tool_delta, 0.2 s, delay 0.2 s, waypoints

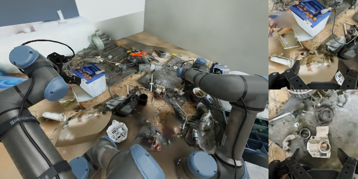R 463 819 787, -18 98 1, 10 1 99, 87. L -352 475 482, -2 87 49, 100 0 5, 88. Camera 894, 1 73 68, 100 -1 0

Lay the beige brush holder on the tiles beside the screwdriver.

R500501519500500500501
